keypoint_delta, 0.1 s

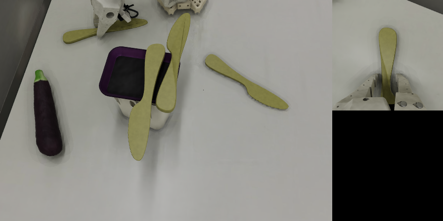R -145 482 418, -36 92 -14, -30 3 95, 24. Camera 495, -1 90 43, 100 1 0

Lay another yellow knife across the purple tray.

R500501502492500523507499477
